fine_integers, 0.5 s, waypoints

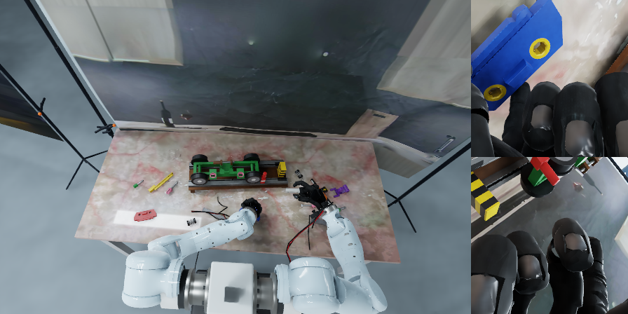R 431 -266 200, 6 100 -4, -100 6 -4, 32, tips -34 -120 202, -8 -162 191, -7 -127 125, 12 -123 117, 18 -112 91. L 373 -76 29, -3 1 -100, 94 -34 -3, 45, tips -20 117 215, 2 163 205, 4 121 123, 13 120 110, 28 119 94. Camera -91 -23 1274, 54 3 -84, 5 -100 0
43059,-26633,20031,-12093,12380,11146,3206,-3360,-11974,20174,-827,-16182,19078,-654,-12709,12451,1231,-12301,11674,1830,-11209,9124,37313,-7616,2876,-25581,-17865,264,4537,-1979,11706,21455,202,16342,20482,421,12075,12330,1262,11984,10994,2845,11871,9420

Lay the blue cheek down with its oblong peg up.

47688,-30163,12616,-16529,16298,8216,3353,-3360,-11973,20174,-827,-16182,19078,-655,-12710,12449,1231,-12301,11675,1830,-11209,9123,37343,-7542,1483,-25542,-17896,220,0,-1994,11702,21457,178,16381,20502,421,12075,12330,1262,11984,10994,2842,11873,9416
